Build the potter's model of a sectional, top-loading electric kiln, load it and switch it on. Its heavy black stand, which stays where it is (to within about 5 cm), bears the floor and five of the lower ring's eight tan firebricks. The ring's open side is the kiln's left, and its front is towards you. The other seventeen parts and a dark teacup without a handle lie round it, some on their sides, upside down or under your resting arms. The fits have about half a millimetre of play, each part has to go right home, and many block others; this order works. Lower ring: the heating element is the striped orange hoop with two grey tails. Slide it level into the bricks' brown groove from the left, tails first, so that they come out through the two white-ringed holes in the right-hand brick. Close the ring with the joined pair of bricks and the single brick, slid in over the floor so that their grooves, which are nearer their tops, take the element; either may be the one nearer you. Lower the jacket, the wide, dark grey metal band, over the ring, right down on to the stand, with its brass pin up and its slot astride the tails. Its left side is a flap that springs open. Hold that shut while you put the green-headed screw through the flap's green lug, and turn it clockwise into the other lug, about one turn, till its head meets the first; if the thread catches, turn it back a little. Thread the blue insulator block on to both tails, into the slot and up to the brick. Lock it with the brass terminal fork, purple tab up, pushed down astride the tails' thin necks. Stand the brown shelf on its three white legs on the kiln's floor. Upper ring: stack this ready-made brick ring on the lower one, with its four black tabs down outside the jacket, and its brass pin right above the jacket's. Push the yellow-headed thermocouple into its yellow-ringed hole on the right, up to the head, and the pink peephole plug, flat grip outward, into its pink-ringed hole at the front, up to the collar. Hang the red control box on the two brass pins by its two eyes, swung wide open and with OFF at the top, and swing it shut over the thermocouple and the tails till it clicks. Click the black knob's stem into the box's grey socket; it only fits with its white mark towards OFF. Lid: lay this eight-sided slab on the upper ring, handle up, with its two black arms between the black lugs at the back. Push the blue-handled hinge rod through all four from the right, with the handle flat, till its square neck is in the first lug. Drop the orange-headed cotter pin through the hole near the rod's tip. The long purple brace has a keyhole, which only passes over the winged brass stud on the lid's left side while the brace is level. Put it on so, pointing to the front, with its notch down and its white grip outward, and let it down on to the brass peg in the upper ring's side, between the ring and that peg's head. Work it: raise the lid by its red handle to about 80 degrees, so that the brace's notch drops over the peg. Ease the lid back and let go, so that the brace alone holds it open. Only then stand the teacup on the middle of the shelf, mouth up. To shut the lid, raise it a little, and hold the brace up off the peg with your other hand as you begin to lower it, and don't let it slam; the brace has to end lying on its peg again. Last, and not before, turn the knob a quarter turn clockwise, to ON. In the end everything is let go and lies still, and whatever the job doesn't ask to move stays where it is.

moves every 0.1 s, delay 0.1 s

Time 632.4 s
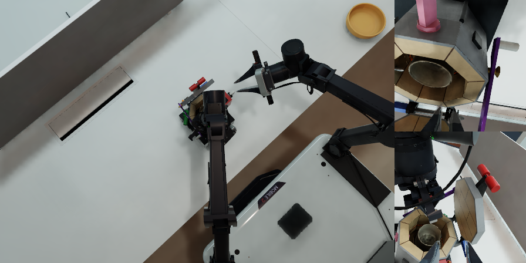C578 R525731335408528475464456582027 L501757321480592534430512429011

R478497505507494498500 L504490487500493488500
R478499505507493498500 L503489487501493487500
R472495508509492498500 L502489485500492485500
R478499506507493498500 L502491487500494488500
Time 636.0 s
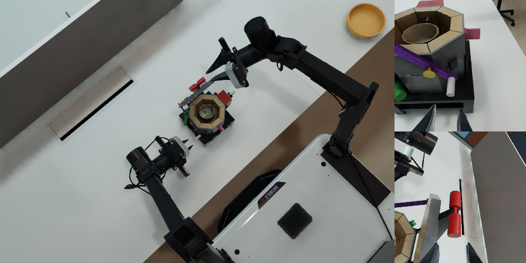C578 R505723341414538466449437558027 L490773300570540559562508422023

L504503504501500495500
L503499503502501496500
L503498501502501496500
L503497501502501497500
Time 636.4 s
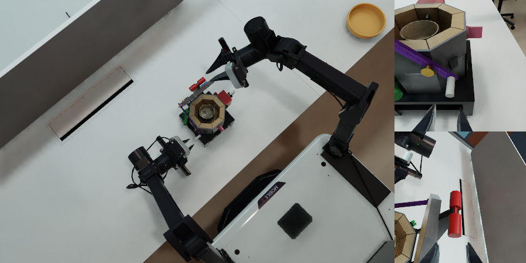C578 R505724341414538466449437559027 L491775301570538560563506422023

L502498501
L502498501
L502498501
L502498501
L502498501
L502498501
L502498501
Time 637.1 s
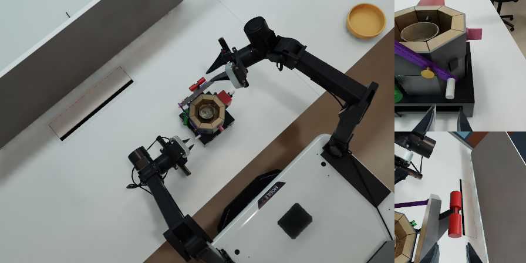C578 R505724341414538466449437559027 L491774301571537560563506422023

L502498500
L501499500
hold
R495501497 L506502505
R490502495 L511503508
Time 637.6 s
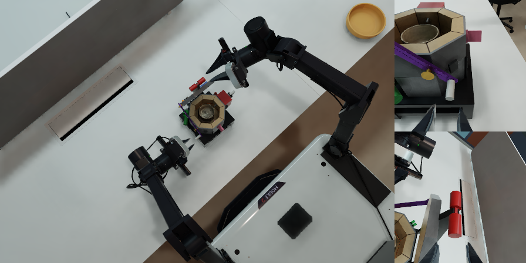C578 R505724341414538466449437559027 L491774302571536560563506422023

R488502495 L512504510
R492500499 L506501506
R493499501502502502500 L504500505
R493499500502502502500 L504501504
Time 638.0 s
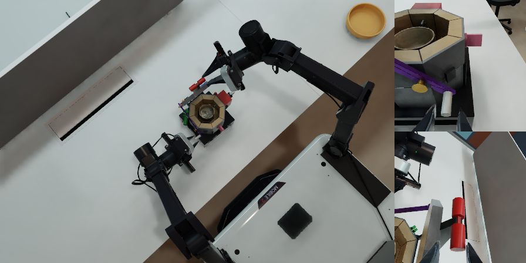C578 R502725339415538464448438559027 L495776304572535560562505422023

R492500499 L505501505
R493501499 L505501506
R493502500 L504502506
R493500500 L504502505
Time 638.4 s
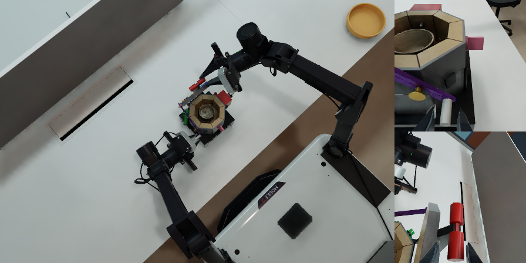C578 R500725338414537465449438559027 L497776306573534560562505422023

R495499501 L502502503
R497498502
R498498502
R498498502
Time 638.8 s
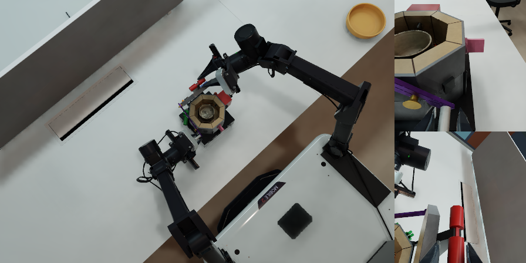C578 R499726337414537465449438559027 L499777307573534559562505422023

R498498502
R499498502
R499498502
R499498503
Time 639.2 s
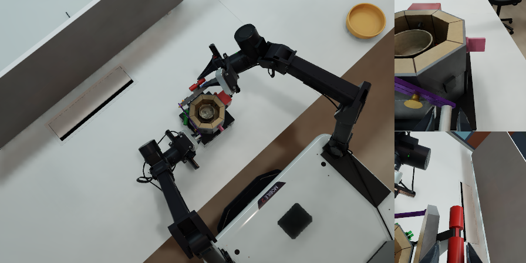C578 R499726337414537465449438559027 L498777307572535560562506422023

R499498503
R499498502
R499499502
R499499502
R499498502
R499499503
R499499502
R499499502
R499499502
R499499502
R499499502
R499499502
hold
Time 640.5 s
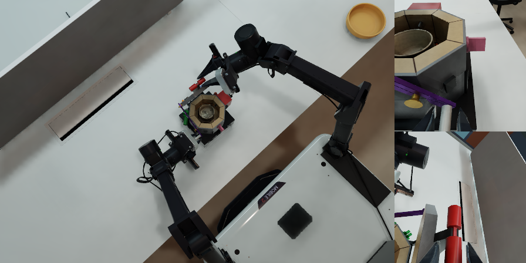C578 R498726338414537466449437559027 L498777307572536560562506422023

hold
hold
R500499500501500500479 L500500500500500500483
R500499500501500500479 L500500500500500500483
R500499500501500500490 L500500500500500500493
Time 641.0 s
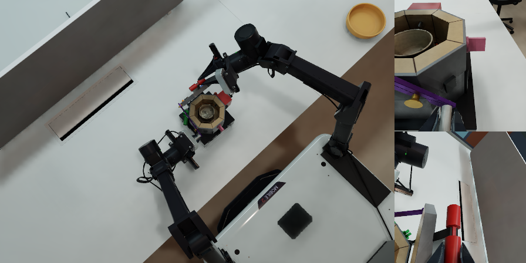C578 R498725338414538467450437559014 L498777307572536560562506422009

R500500500500500500493
R500500500500500500493
R500500500500500500493
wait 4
R499499502 L500499500
R497499503 L499498500499500499500
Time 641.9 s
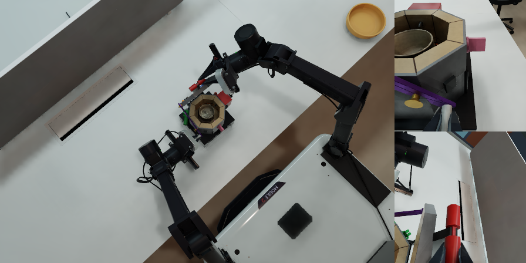C578 R498725338414538467450437559014 L498777307572536560562506422009

R496499504 L499498501
R496499505 L499497501499500499500
R498499503 L501496499498500497500
R499499502 L503495498496500496500
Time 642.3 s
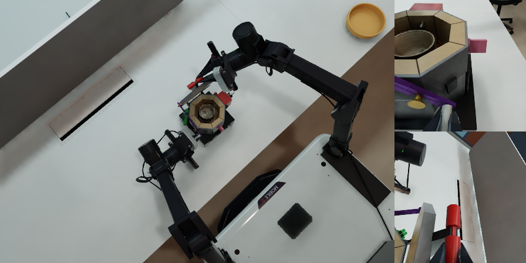C578 R497725340413538467450437559014 L498776307572536560563504422009

L504494497496500495500
R499500501 L504493496495500495500
R502500497 L503496496497500496500
R505501494 L503498496
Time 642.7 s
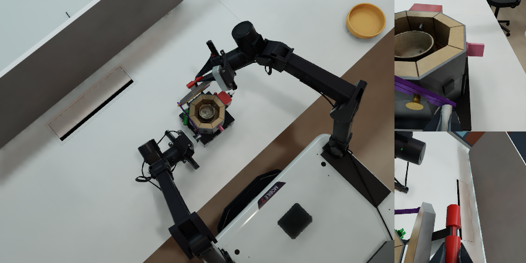C578 R497725340413538467450437559014 L499775306573537558563499422009

R507501492 L503500497501501499500
R507501492 L503501498
R507502492 L503501498502500500500
R506502493 L503501498
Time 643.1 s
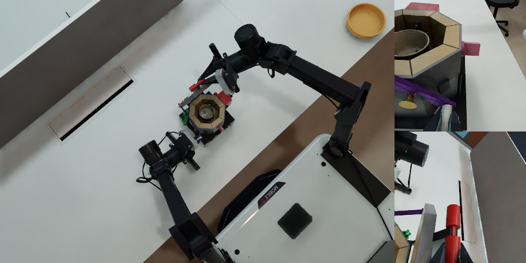C578 R499726337414538466450437559014 L499776305573536558563498422009

R506502494 L502501499502500500500
R505501494 L501501499
R504501496
R504501496 L501501500502501501500
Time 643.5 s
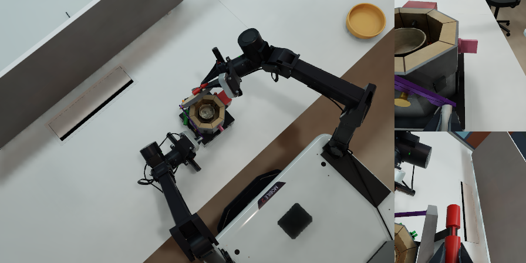C578 R501726335414538466450437559014 L500777304572536559563500422009

R504501496 L501502500
R505502495 L501502500503500502500
R505502495 L500503501503500502500
R503501497 L499502501
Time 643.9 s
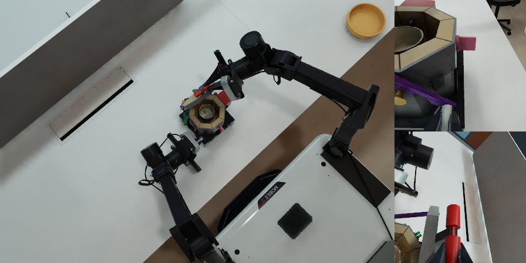C578 R502727333414538466449437559014 L500778304572536559563503422009

hold
hold
hold
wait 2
L500499501501500500512
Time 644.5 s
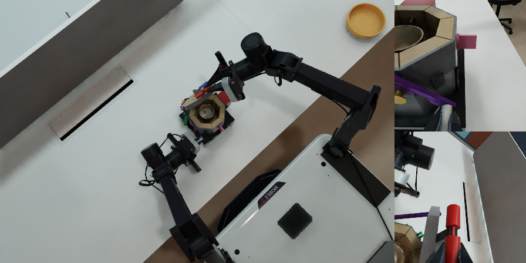C578 R503727333414538466450437559014 L500778304572536560563503422009

L500499501501500500512
L501499500500500500508
L501500499
hold
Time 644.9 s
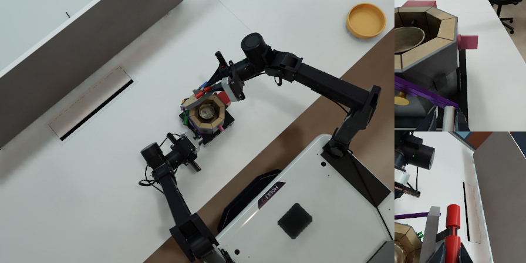C578 R503727332414538466450437559014 L500778305571536560563505422020

hold
L493496492
L485493485
R507504492 L477490478
R513509484 L475488474
R509507489 L485493481
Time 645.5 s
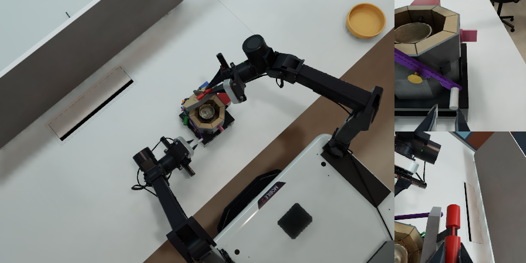C578 R505729330414538466449437559014 L493775300570537561563506423020

R507507491 L486495481499501497500
R510509488 L481493479
R509509489 L481493479
R509511489 L492496487
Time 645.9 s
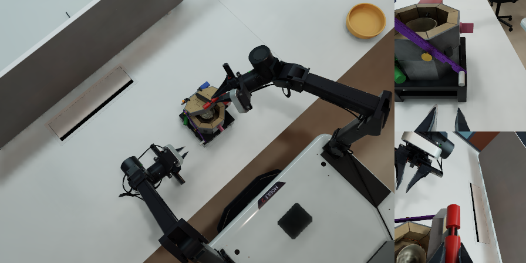C578 R509733325414538466449437559014 L485772293571537561563506423020

R511514486 L501498496
R511518485 L502499500
R510519486
R509519488
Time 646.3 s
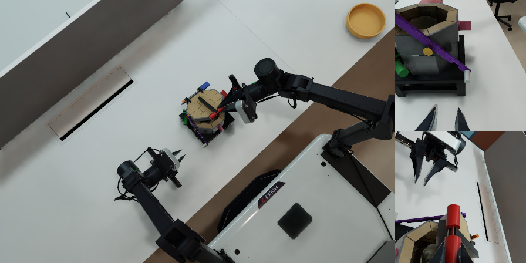C578 R514740319414539466448438559014 L483772291571537560563506422020

R508520489
R507521490
R506520492
R503513494
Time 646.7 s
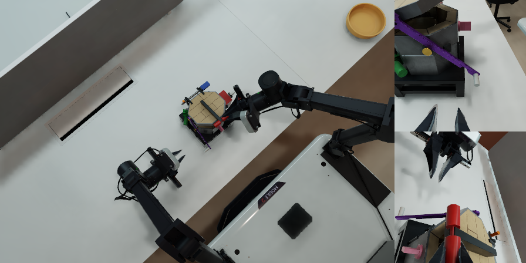C578 R517749315414539467449437558014 L484772291572536560563505422020

R502510495
R502510496
R502510496
R501506497
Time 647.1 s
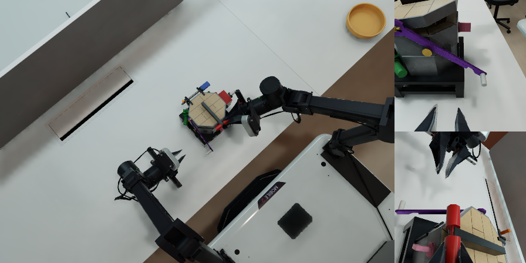C578 R518754313413538467450436558014 L484772291572536560563504422020

R501506497
R501507497
R501508497
R501508496
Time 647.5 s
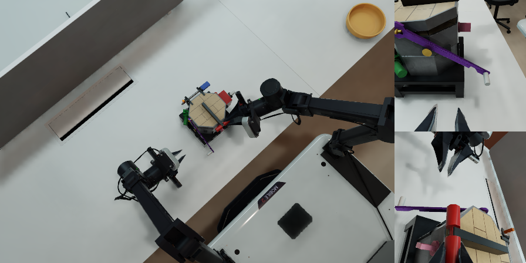C578 R519756313413537468451435558014 L484772291572535560563504422020

R501509496
R501509496
R501507497498499498490
R501504497498499498490
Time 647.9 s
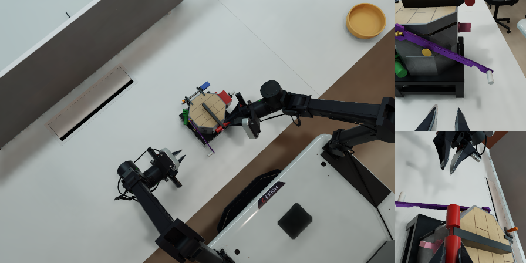C578 R519758313413537468451435558014 L484772291572535560563504422020

R501504497498498498490
R501504497498498498490
R501503497498498499490
R501502497
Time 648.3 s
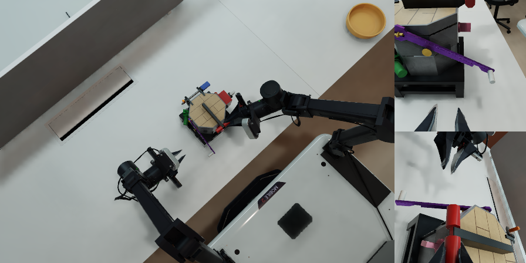C578 R519759313413538468451435558014 L484772291572535560563504422020

R501502496
R501502496
R501502496
R501502496
R501502496
R501502496
R501502496
R500501496
R500500497
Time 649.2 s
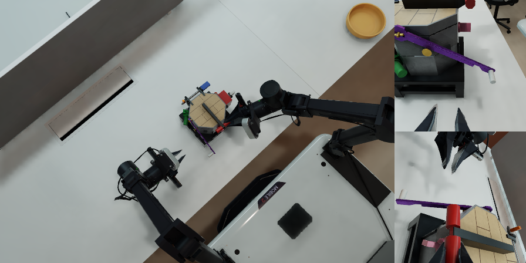C578 R519759313413538468450436558014 L484772291572535560563504422020

R500500497
R500500497
R500500497
R500499497
R500499497
R500499498
R500499498
R500499497
R500499497
R500499497
R500499497499499500514
R500499498499499500513
R500499498500499500509
R499501504
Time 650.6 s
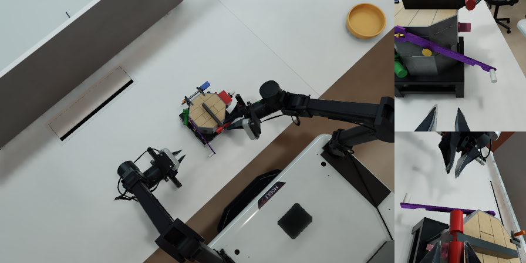C578 R519759311414537464449437558025 L484772291572535560563504422020

R499501504
R499501504
R499501504
R499501505
R499501505
R499501504
R499501504
R499500505
R499500505
R499501504
R499500504
R499500505501503500500
R499500505
R499500505
R499500505502503500500
R498500505
R499500505
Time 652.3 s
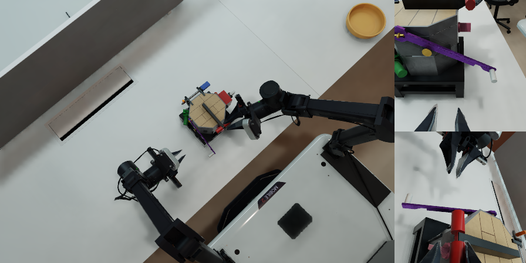C578 R520759311414537464448437558025 L484772291572535560563504422020

R499500504
R499500504
R499500505
R499500505
R499500505
R499500505
R499500505
R499499505
R499499504
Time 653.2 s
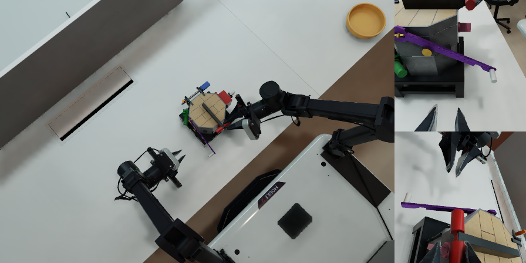C578 R519759311414538465449437559025 L484772291572535560563504422020

R499499503
R511495508
R523490513
R523496518505500503500
R517505520509499507500
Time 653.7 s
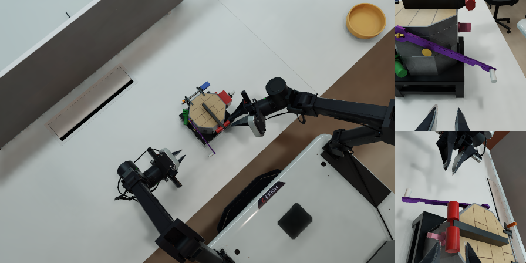C578 R524756314413536467451435558025 L484772291572535560563504422020

R514512523514500510500
R512508526517500513500
R512506528518500514500
R512507528518500515500
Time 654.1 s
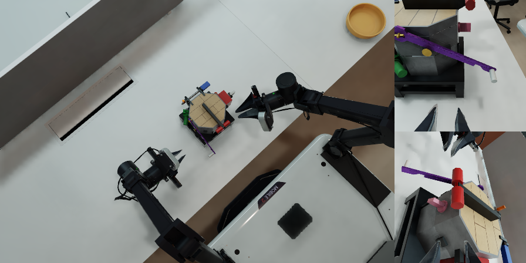C578 R531761323409531472459422548025 L484772291572535560563504422020

R512509528518500514506
R511508528518500514506
R509508527518500514505
R507509525518500514500
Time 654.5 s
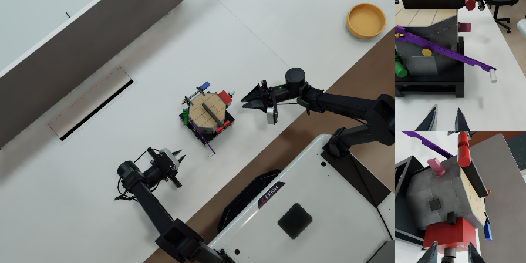C578 R535765334405521478473409531031 L484772291572535560563504422020

R504504516513500510500
R500503514512500509500
R498506515512500509500
R499508516511501508500
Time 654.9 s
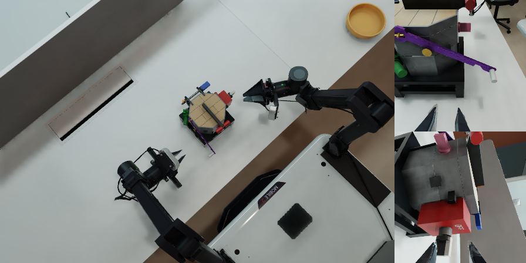C578 R536768340403512480484403516032 L484772291572535560563504422020

R497504512510501508500
R495503510508501507500
R495503509507501505500
R496502508506501504500
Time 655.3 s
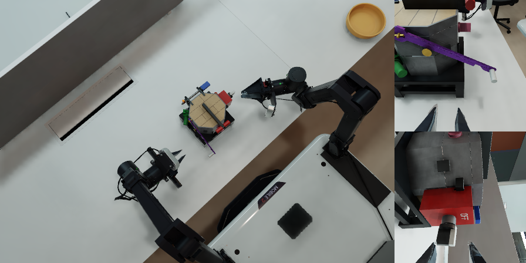C578 R535771344402506481492400506032 L484772291572535560563504422020

R496503508505501504500
R496504508505502504500
R496503508505502504500
R498501506503502503500
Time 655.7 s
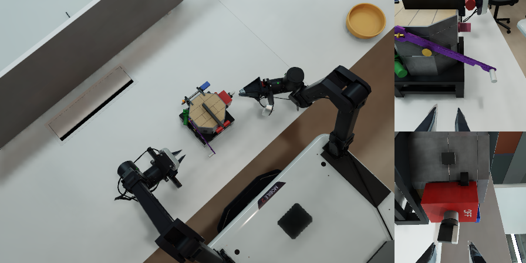C578 R534772346402503481497400500032 L484772291572535560563504422020

R499500504
R500500504
R500501504
R500501503
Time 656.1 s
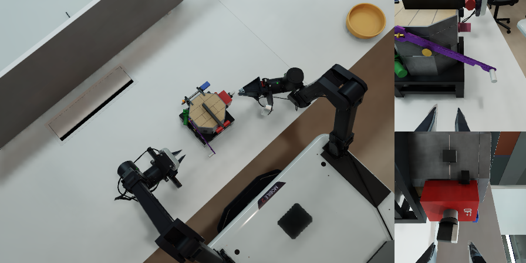C578 R533772346402501481499400497032 L484772291572535560563504422020

R500501504
R500501504
R500501503
R500501503
R500501504
R500501503
R500501503
R500501504
R500501503
R500501503
R500501504
R500501503
R500501503
R500501503
R500501503
R500501503
R500501503
R500501503
R500500502
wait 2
R493501501
R488501500501500501500
R486502499
R489502499
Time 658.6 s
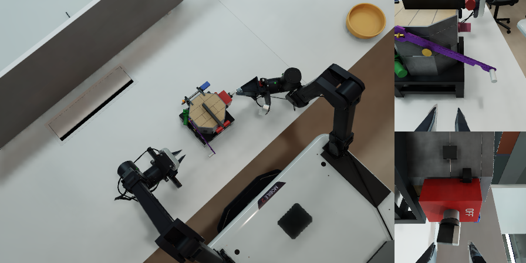C578 R531773347402501481499400498032 L484772291572535560563504422020

R491501500
R492501500501501501500
R492501500
R492500499
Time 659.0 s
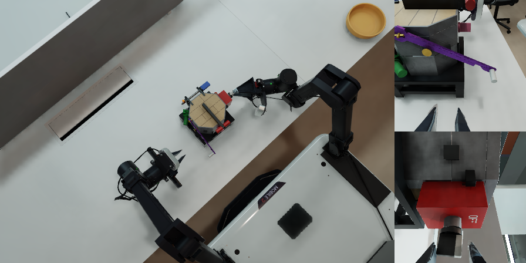C578 R527773346402500481500400497032 L484772291572535560563504422020

R492499500
R495500500
R498501501
R499502501
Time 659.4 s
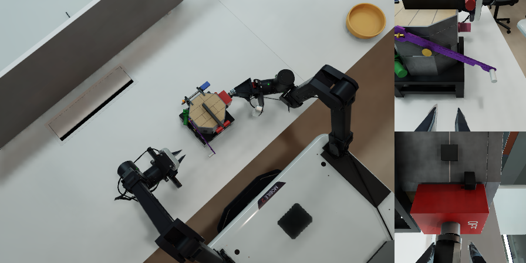C578 R525773346402500481501400497032 L484772291572535560563504422020

hold
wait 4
R500500500500500500478
R500500500500500500478
R500500500500500500488
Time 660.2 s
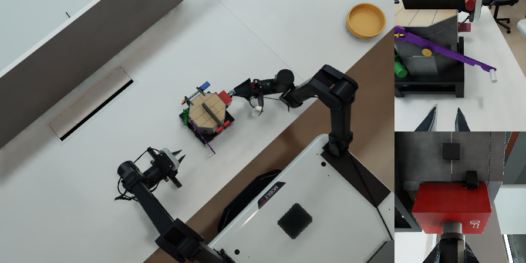C578 R525773346402500482501400497022 L484772291572535560563504422020

R500500500500500500490
R500500500500500500490
R500500500500500500490
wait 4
R500500500494499495490
R500501500488499490490
R500501499483499486490
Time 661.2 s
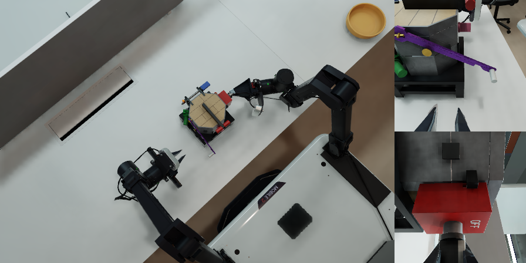C578 R525773346402503481497400500021 L484772291572535560563504422020

R500501499482500485490
R500502499482500485490
R500502500482500485490
R500501499482500485490
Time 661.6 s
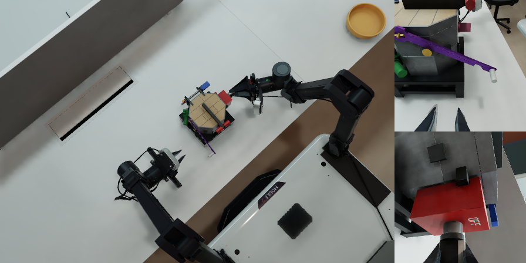C578 R525774346403516480479405521021 L484772291572535560563504422020

R501501499482500485490
R501501499482500486490
R501501499482500486490
R501501499482500486490
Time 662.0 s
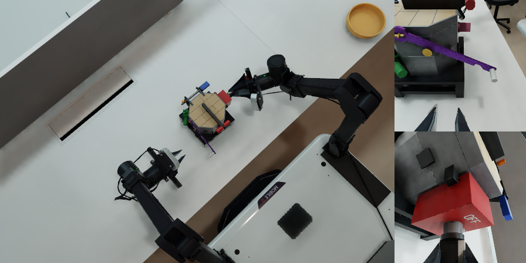C578 R525775346408528475463417541021 L484772291572535560563504422020

R501500499482500485490
R501500498482500485490
R502500498482500485490
R502500498482500486490
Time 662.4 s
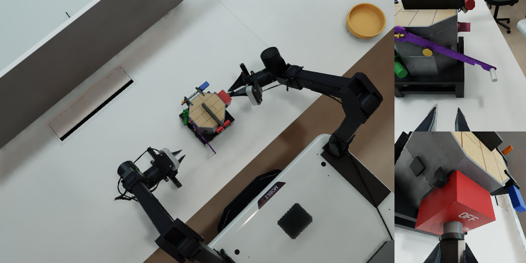C578 R526775346414539467449436557021 L484772291572535560563504422020

R501500498481500486490
R501500497481500486490
R501500497482500486490
R501499498483500486490
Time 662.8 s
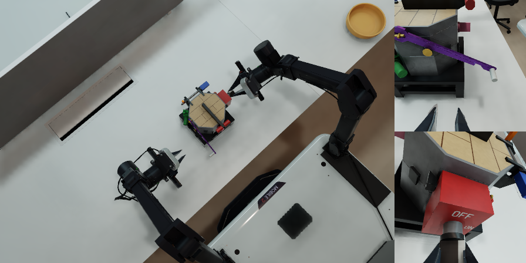C578 R526776345421545458440460569021 L484772291572535560563504422020

R501499498482500486490
R501499498482500486490
R501499498483500486490
R501498498483500486490
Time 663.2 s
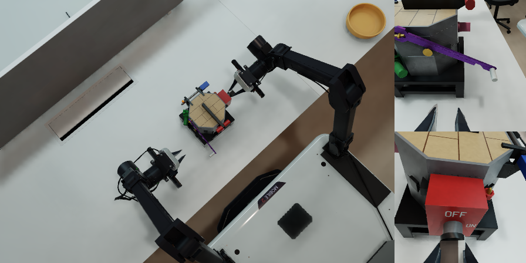C578 R527776344430548447435488575021 L484772291572535560563504422020

R501498498483500487490
R501498499489500493490
R500498499495500498490
R499498499
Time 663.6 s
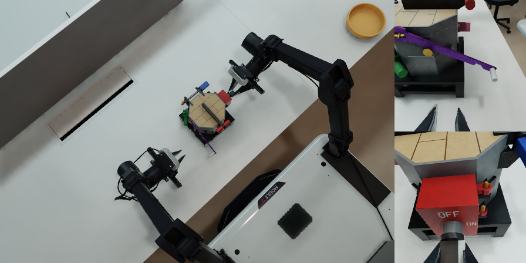C578 R527776344437548439435510575021 L484772291572535560563504422020

R499498499
R500498500
R500498500
hold
R499498499
R499498499
R499498500
R500498500
R500498500
R499498499
R499498499
R499498500
hold
R499498500
R499498499
R499498500
hold
R500498500
R499498499
R499498499
R499498500
hold
R499498500499500501520
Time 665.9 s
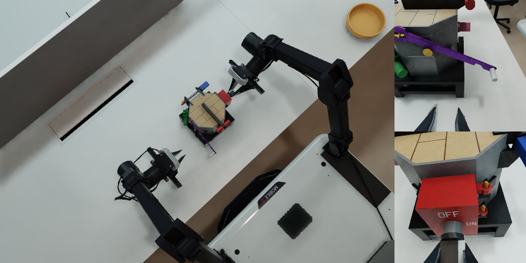C578 R527776344437548439435511575021 L484772291572535560563504422020

R499498499499500501520
R500498499499500501513
R501498499
R501498498
